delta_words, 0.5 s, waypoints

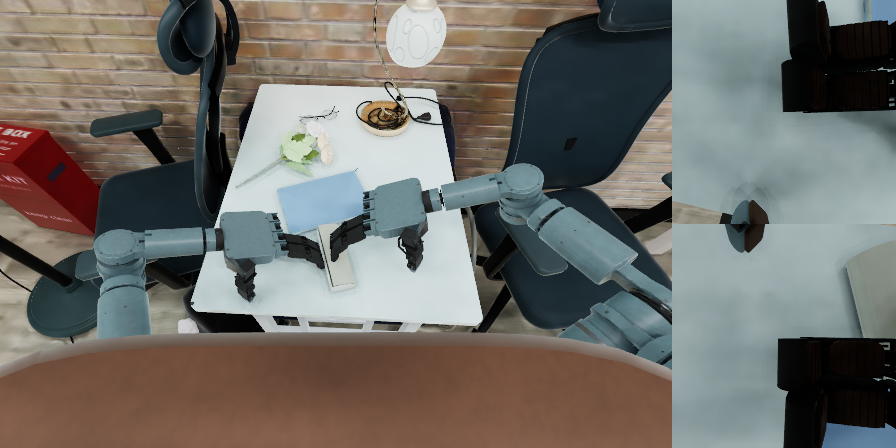R 105 586 326, 30 94 -15, 83 -34 -43, 144, tips -79 -42 124, -124 -202 94, -100 -217 86, -14 -81 62, 5 -92 53. L -139 623 292, -22 96 -19, 72 30 63, 145, tips -82 47 121, -117 209 88, -91 220 84, -12 82 61, 8 92 53. Base. Head 0 56. Camera 640, 0 82 57, 100 0 0

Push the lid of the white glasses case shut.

R right 1 down 5 tipaway 0 open 1t500500500m500500499r500500500 L right 0 open 1t500500500i500501499r500500500l500500500 B500500500 E500499
